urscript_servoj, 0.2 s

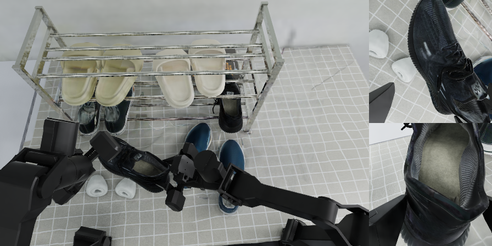R joints 59 84 46 13 -13 0, 189 97 157, 25 88 -41, 94 -32 -9, 61. L joints -13 58 79 -85 2 -52, 185 248 269, 42 -13 -90, 55 -75 37, 86. Camera -20 37 864, 47 -2 -88, -4 -100 0
servoj([1.0284, 1.4605, 0.8049, 0.2214, -0.2351, -0.0025]) # right
rq_move(75) # right
servoj([-0.2225, 1.0082, 1.3738, -1.4843, 0.0356, -0.9153]) # left
rq_move(0) # left

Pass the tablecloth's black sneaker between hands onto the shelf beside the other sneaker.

servoj([1.0295, 1.4026, 0.6511, 0.4325, -0.1951, 0.1790]) # right
rq_move(193) # right
rq_move(1) # left
